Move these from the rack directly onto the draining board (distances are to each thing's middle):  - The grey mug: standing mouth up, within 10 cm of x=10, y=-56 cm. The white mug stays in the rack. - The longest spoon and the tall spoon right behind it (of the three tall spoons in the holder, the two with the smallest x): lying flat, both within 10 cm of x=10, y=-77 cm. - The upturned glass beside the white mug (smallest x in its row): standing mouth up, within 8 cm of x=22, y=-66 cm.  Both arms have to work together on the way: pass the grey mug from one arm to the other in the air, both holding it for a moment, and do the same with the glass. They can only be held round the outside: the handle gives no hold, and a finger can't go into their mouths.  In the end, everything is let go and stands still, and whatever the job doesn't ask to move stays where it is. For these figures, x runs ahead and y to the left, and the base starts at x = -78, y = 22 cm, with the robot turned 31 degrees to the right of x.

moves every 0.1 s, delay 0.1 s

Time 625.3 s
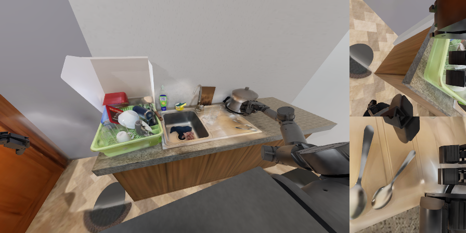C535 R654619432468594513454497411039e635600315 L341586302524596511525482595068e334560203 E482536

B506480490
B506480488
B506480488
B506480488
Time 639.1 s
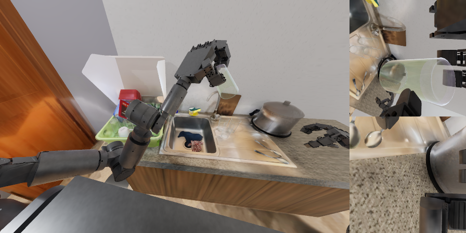C536 R699614352458580542426497432105e649608239 L543521346581557517519448584040e449598300 E512536

R365467547520481530500e472522510
R358458533518480537500e468523509
R359451516516479541500e466522508
R368446499513479543500e464520507
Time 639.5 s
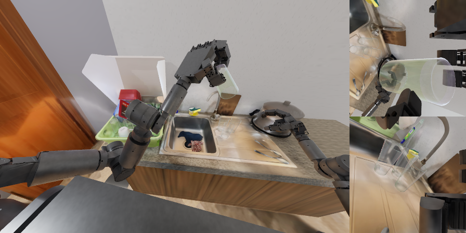C536 R640597371416535541453490413105e637617243 L543521346581557517519448584040e449598300 E512536

R381442486508478546500e464517506
R397442476505478544500e463515506
R411438467502475548500e463513505
R429446466500477539500e467510504
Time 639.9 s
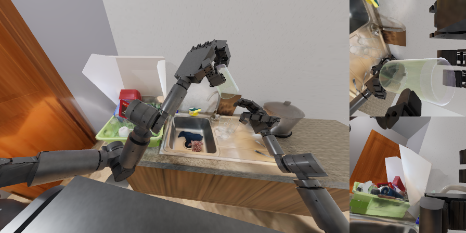C536 R591572363406467511495482402105e622625245 L543521346581557517519448584040e449598300 E512536

R448455468498480534500e471507502
R462464472497483527500e475505501
R474474479498487519500e482503501
R487485487498492512500e490502501
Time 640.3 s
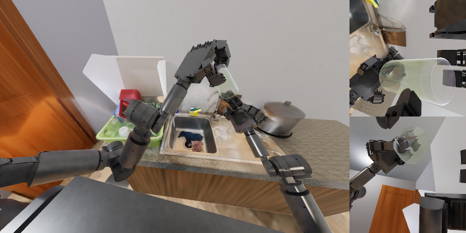C536 R569554350432428488531485406106e610628247 L543521346581557517519448584040e449598300 E512536

R495495495499498503500e496501500
hold
hold
hold
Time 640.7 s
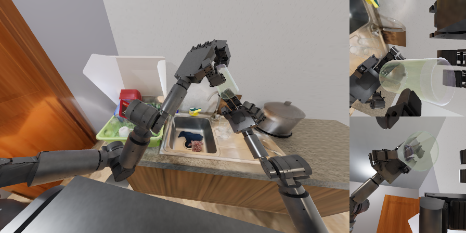C536 R567551348437423487536486408106e608628247 L543521346581557517519448584040e449598300 E512536

hold
R496497501e497499503
R487487501499501499500e489497509
R478477500498502499500e480495515
R475472498498502499500e476492518
